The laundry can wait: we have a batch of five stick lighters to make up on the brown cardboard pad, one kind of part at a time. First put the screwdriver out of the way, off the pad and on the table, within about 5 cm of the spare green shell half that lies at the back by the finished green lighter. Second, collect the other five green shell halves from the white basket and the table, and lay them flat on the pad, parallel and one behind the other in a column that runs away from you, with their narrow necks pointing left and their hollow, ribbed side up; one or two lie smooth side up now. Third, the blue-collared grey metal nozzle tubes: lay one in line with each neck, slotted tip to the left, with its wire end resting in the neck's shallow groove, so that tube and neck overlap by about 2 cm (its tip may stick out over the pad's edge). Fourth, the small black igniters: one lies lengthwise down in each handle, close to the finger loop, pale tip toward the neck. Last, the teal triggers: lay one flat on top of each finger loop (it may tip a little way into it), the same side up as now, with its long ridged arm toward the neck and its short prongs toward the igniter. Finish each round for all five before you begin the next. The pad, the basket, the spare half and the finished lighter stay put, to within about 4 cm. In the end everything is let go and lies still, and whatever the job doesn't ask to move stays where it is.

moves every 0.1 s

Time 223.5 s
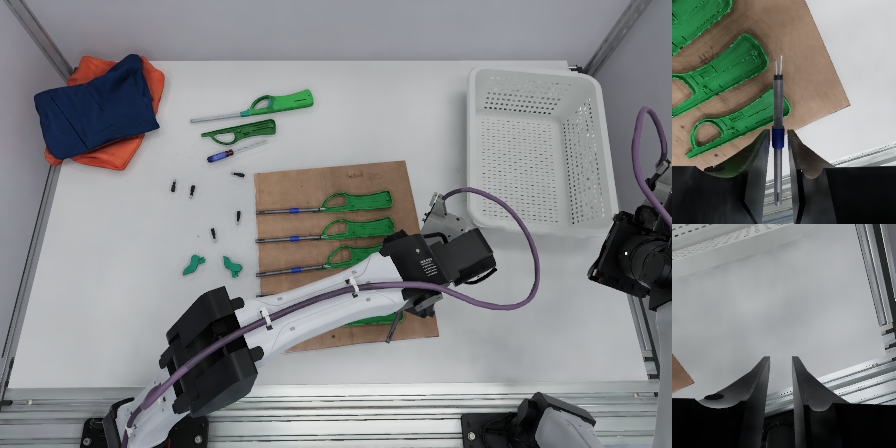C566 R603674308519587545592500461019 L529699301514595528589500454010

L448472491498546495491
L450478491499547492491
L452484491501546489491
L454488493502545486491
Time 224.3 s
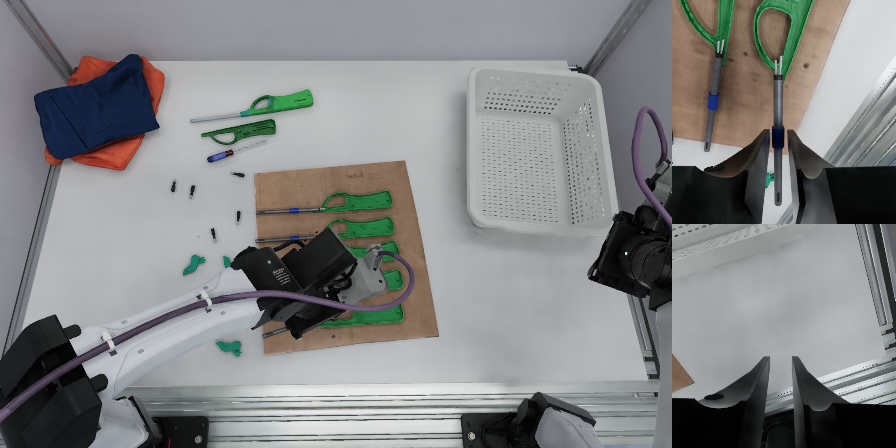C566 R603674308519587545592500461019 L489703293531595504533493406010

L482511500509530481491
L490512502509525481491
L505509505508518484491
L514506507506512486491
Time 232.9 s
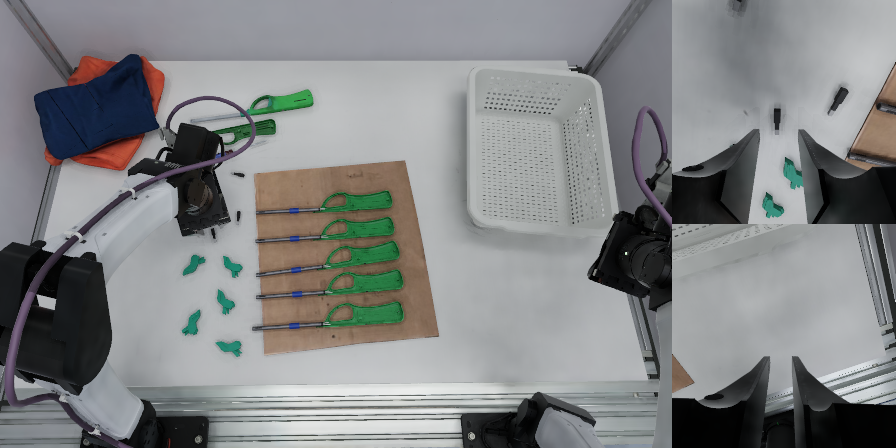C566 R603674308519587545592500461019 L444711340490594532595500531028

L498521506
L499516503499503500500
L500513500500503500500
L499512497499503500500
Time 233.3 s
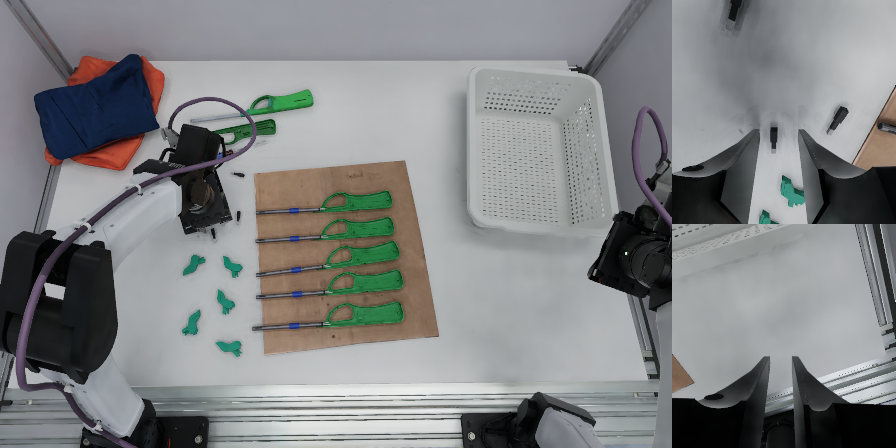C566 R603674308519587545592500461019 L444714343490594533595499531028

L499512495498503500500
L498512492497503500500
L497513490496503501500
L497513490496503501500
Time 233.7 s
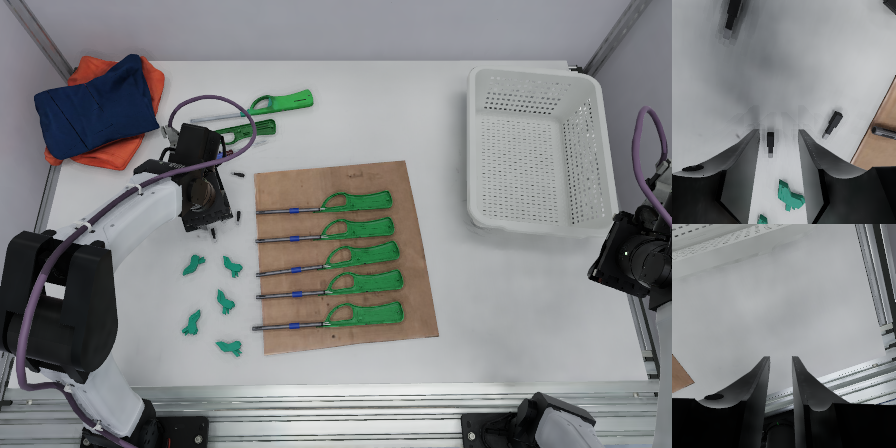C566 R603674308519587545592500461019 L444714344490593535595498531028

L497513489496503501500
L497511490496503501500
L499506494497502500500
hold
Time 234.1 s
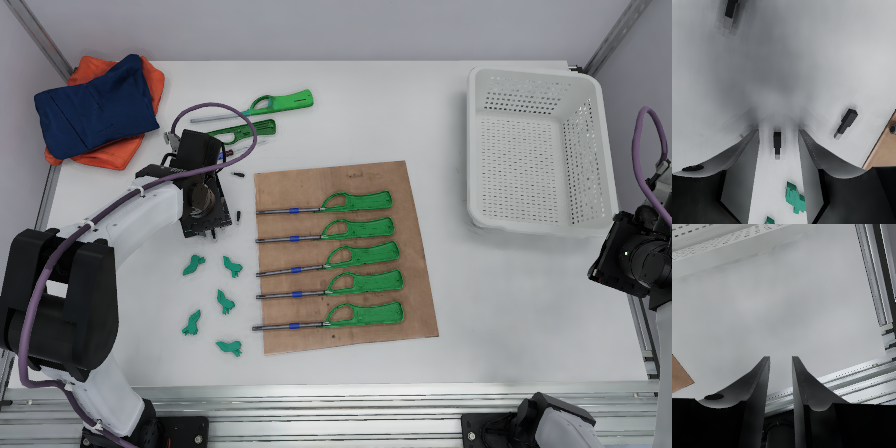C566 R603674308519587545592500461019 L443717342490594532596500529028

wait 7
L501502499
L500503499
L500503499
L500503499
L500503499
L500503499
L500503499
L500503499
L500503499
L500503499
L500501499
L500499499
L500499499499500500472
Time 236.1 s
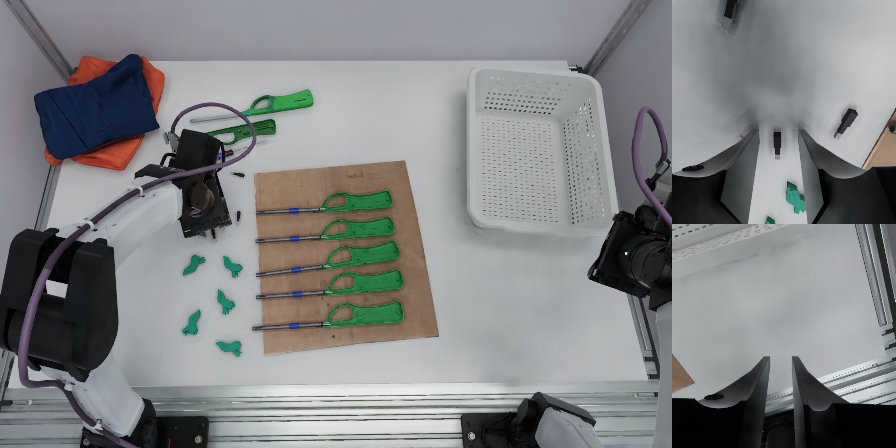C566 R603674308519587545592500461019 L443717342491594532596500528023

L500499499499500500472
L500500499500500500483
L501499500500499500495
L501499500500499500495
L501499500500499500495
L501491500501499499495
L501483500502499499495
L510468494504505498495
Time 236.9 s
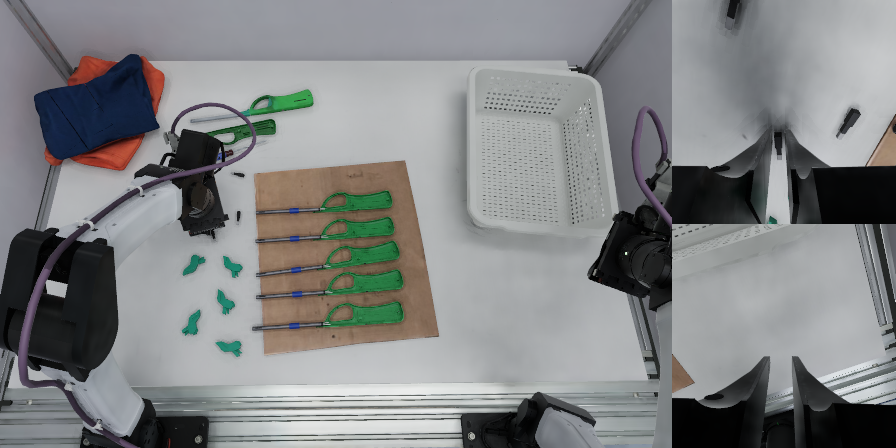C566 R603674308519587545592500461019 L443717341490594532596501528006

L519453489506511498495
L537451478506524497495
L554453471507536497495
L564466464505544498495
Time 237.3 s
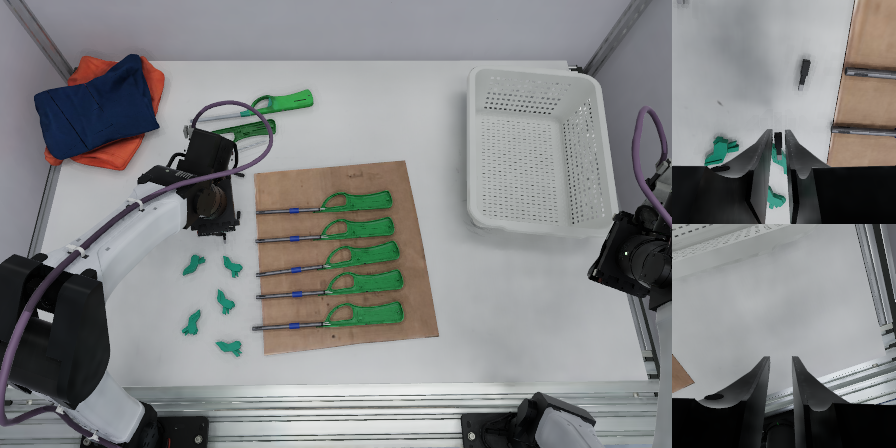C566 R603674308519587545592500461019 L454707336500593536600498506006

L564480457501548500495
L560487456501548501495
L559486457502548500495
L559484458503548499495
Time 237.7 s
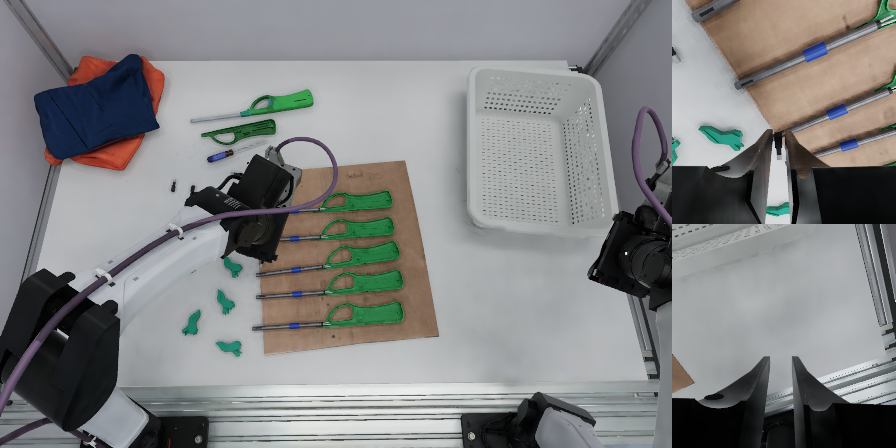C566 R603674308519587545592500461019 L474707324515594530591499459006

L560481459504549497495
L561480460505549496495
L564478462505548495495
L567477464506548494495
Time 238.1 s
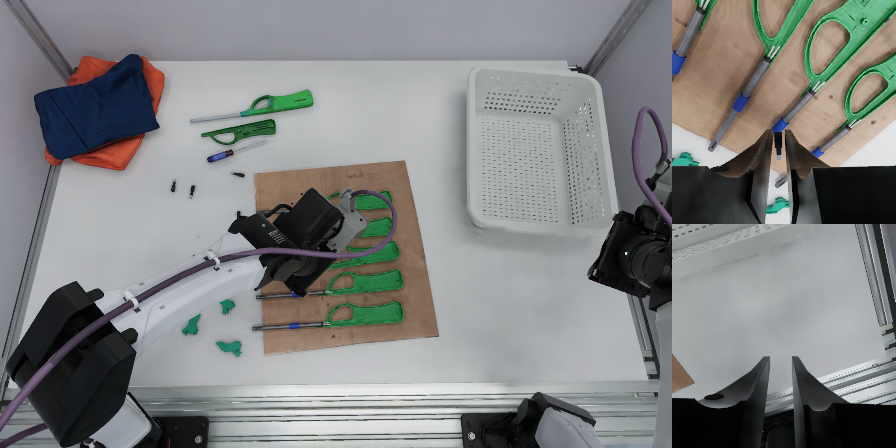C566 R603674308519587545592500461019 L492705311528594520561498421006

L570479465506548493495
L565487466504544495495
L559493467503541496495
L548502476502531497495
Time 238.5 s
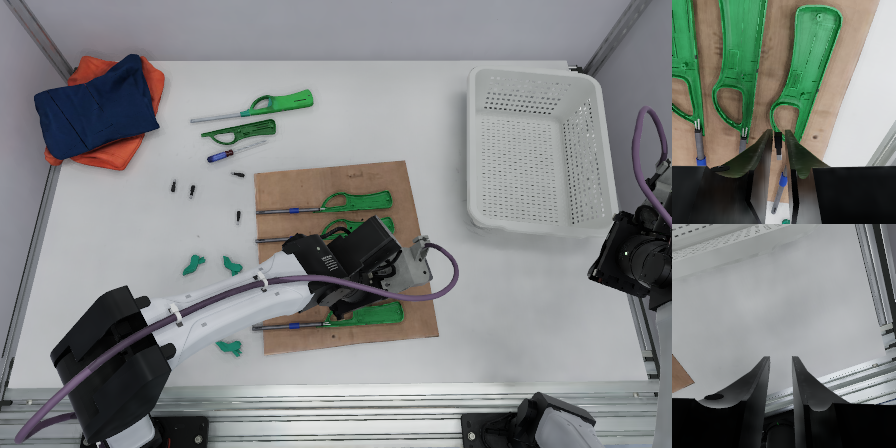C566 R603674308519587545592500461019 L511705302537593508523499403006

L538509484501523498495
L526510493500514499495
L520507499500508498496
L516497501501505496496
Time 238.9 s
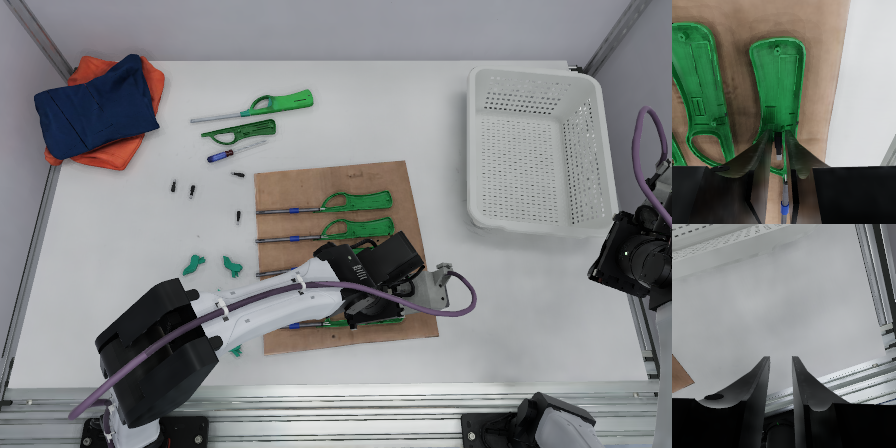C566 R603674308519587545592500461019 L515713299533595500509497400006

L515489500501503494496
L516485501502503493495
L516484501502502493496
L516485501502502493496
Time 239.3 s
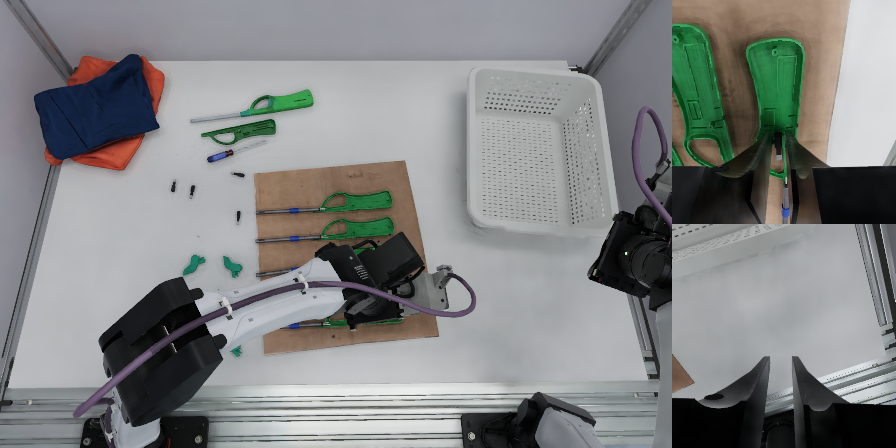C566 R603674308519587545592500461019 L515713299533595500508497400006

L516485501502502493496
L515486501502502494496
L511488500501501495496
L506491499501501497496
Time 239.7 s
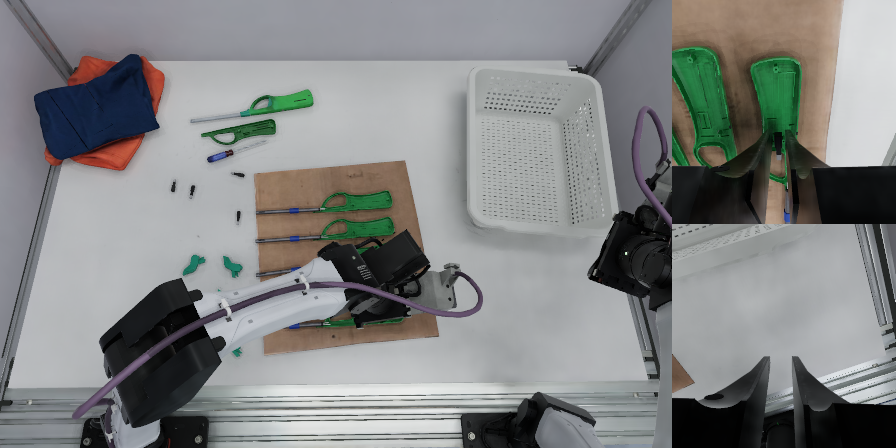C566 R603674308519587545592500461019 L519711299537593500506498400006

L502494500
L500495500
L499495500
L499495500
L499495500
L499496500
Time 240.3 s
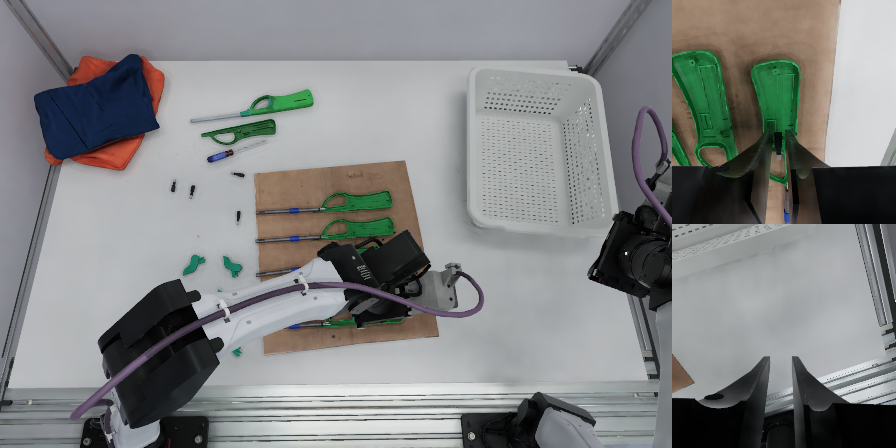C566 R603674308519587545592500461019 L519710299538593501506498400006

L499498500
hold
L498502500
L498502500
L498502500
L498502500
L498502500
L498502500
L498502500
L498502499
L501506499500500499496
L504509499500502497496
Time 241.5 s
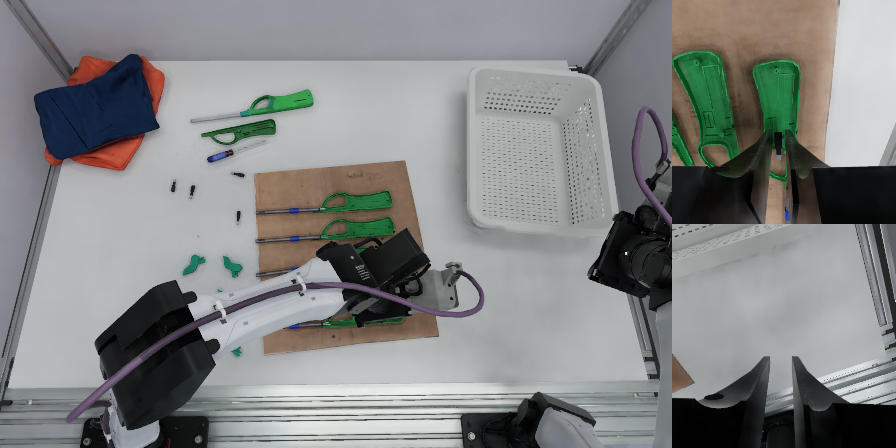C566 R603674308519587545592500461019 L520709300539592501506499400006

L504512499500502496496
L503513499500502497496
L503512499
L503509500
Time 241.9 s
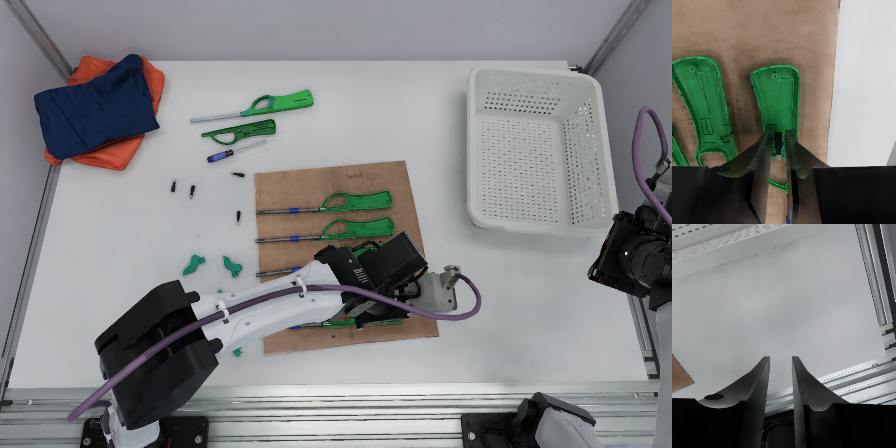C566 R603674308519587545592500461019 L520711300540592501505499400006

L502509499
L500509498
L500509498
L500508498
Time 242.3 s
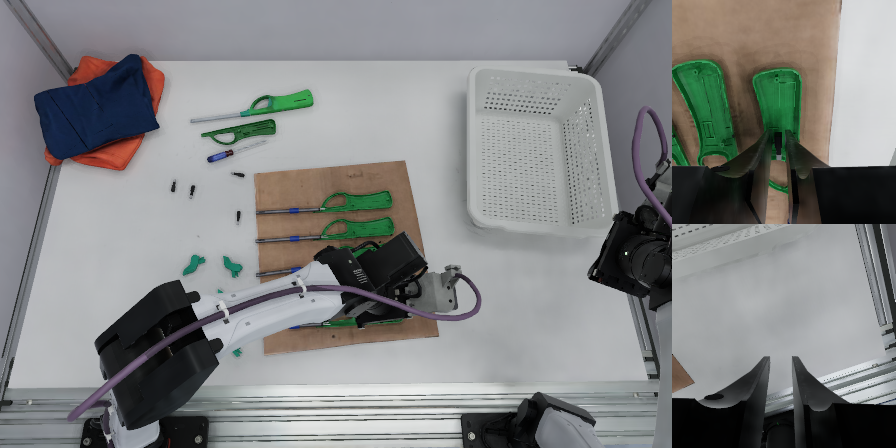C566 R603674308519587545592500461019 L521712300541591502504500400006

L500508498499500500514
L499508498499500500506
L499507498499500500505
L500505499
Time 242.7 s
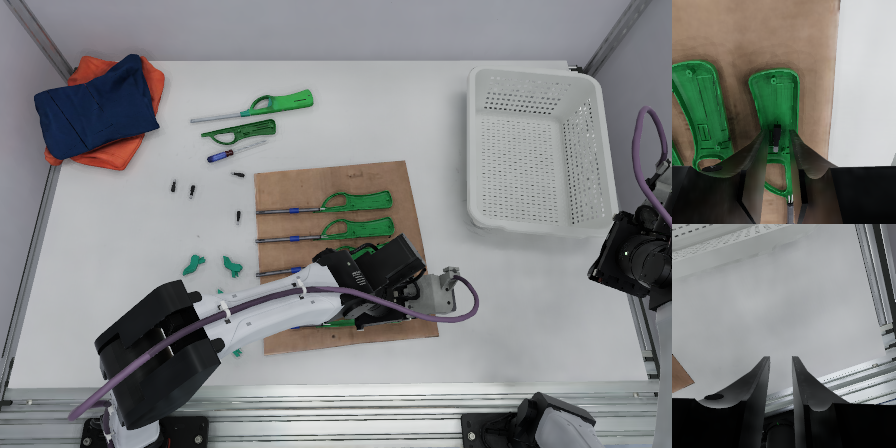C566 R603674308519587545592500461019 L521713299542591501504499400012

L500503500
L500502500
L499502500
L499500500
L499497500
L499492500
L499488500
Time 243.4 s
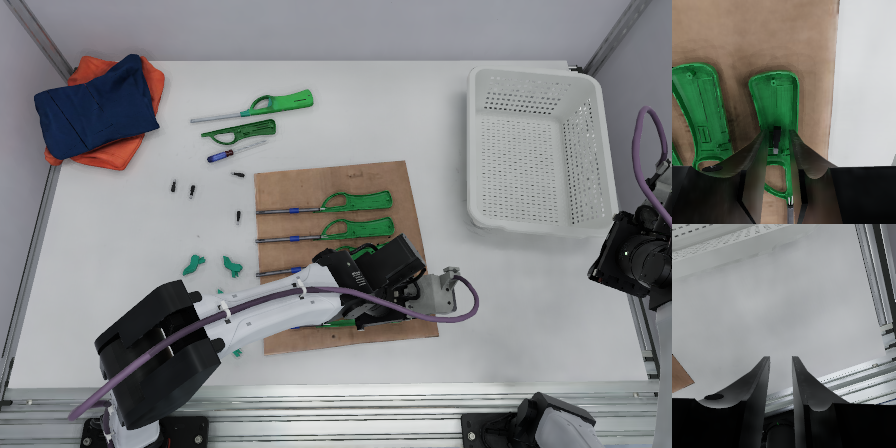C566 R603674308519587545592500461019 L521713299542591501504499400012

L499481500
L500475500
L502468502
L502464502
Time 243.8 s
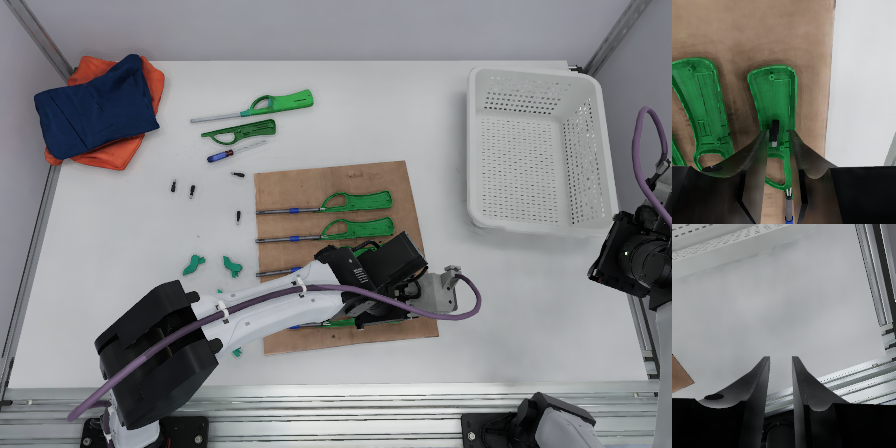C566 R603674308519587545592500461019 L520711299540591500504498400012

L496465505500496499500
L490468509500493499500
L477466519500485500500
L467464528500477501500
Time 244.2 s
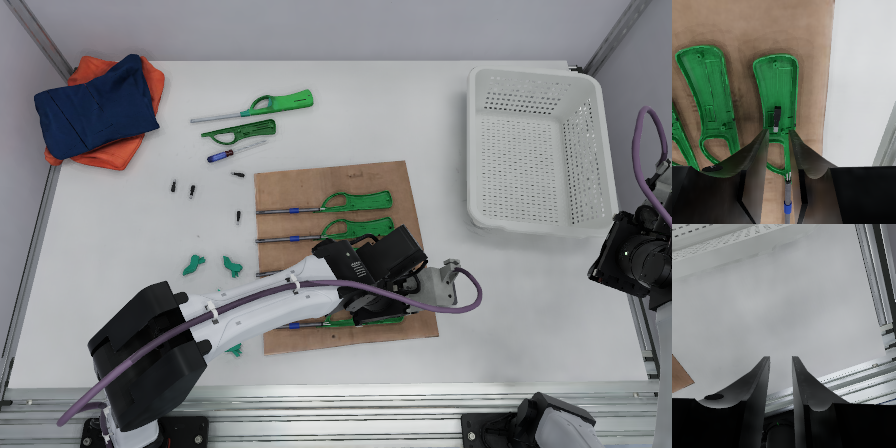C566 R603674308519587545592500461019 L518706300539592500508497400012

L453461541500467502500
L443460547500461503500
L437464548500457504507
L434469547499455504507
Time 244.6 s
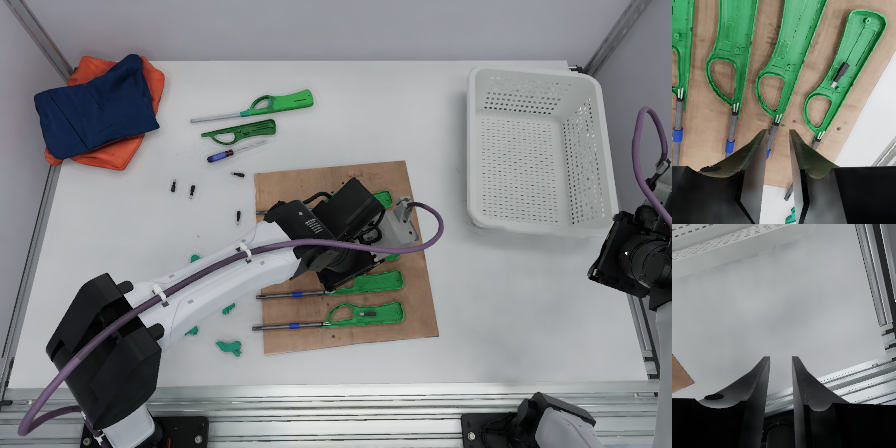C566 R603674308519587545592500461019 L505699312537592511537496407013

L434477545499455504510
L434483545499454504506
L434490544500454504509
L434496544500454504506
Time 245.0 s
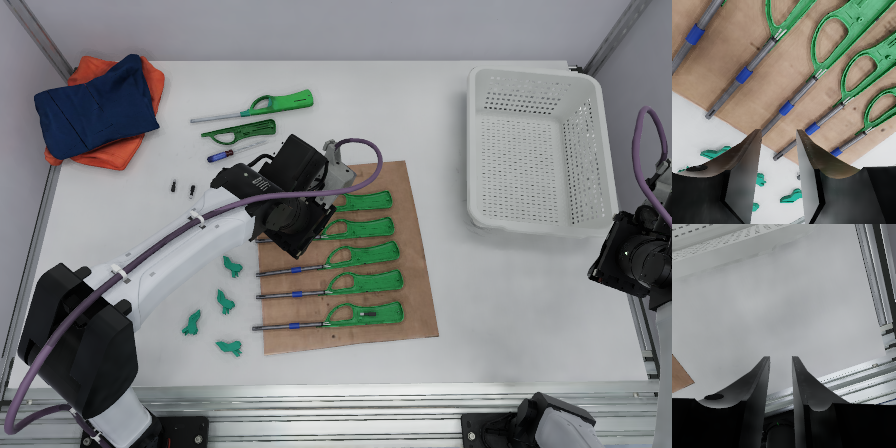C566 R603674308519587545592500461019 L483697328525594523576495435026

L436504543501454504500
L437512543501455504500
L443519541501459504500
L448527539500462504500
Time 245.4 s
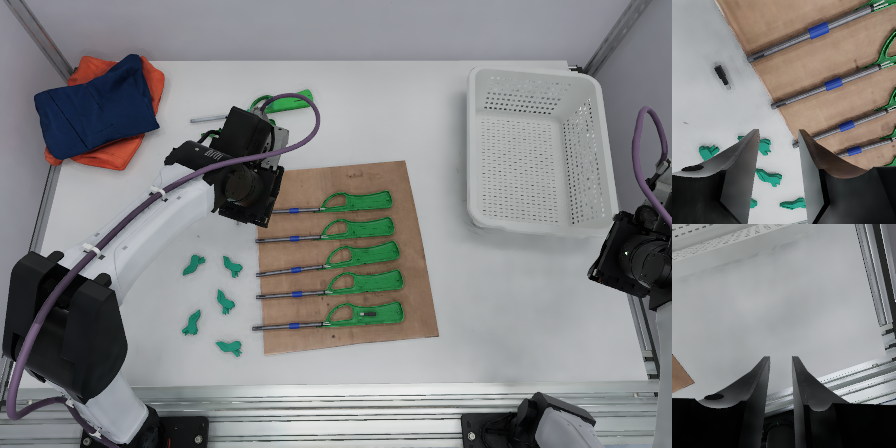C566 R603674308519587545592500461019 L466699339513594531596496471028

L459530533500469504500
L467528529501474503500
L480521523502482503500
L488517519503488503500
